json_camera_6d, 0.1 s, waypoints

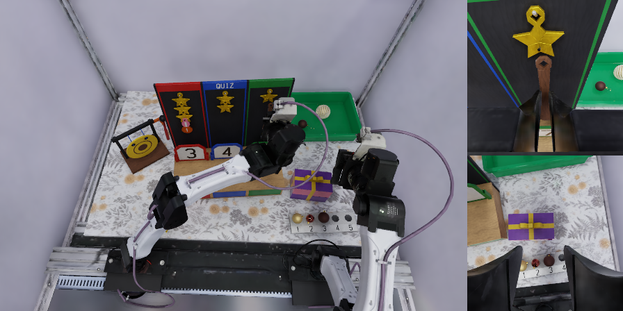R 321 43 785, 12 -41 91, 99 13 -7, 54. L 114 -120 871, -7 -81 58, 100 -2 9, 10. Camera 999, 1 -51 -86
{"right": {"position": [0.321, 0.043, 0.785], "rotation": [0.086, -0.905, -0.416, 0.989, 0.127, -0.071], "gripper": 0.054}, "left": {"position": [0.114, -0.120, 0.871], "rotation": [0.064, -0.584, -0.809, 0.996, -0.015, 0.090], "gripper": 0.010}}

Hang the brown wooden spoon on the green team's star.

{"right": {"position": [0.322, 0.043, 0.786], "rotation": [0.088, -0.908, -0.410, 0.990, 0.126, -0.065], "gripper": 0.055}, "left": {"position": [0.109, -0.124, 0.860], "rotation": [0.043, -0.573, -0.818, 0.998, -0.018, 0.065], "gripper": 0.000}}
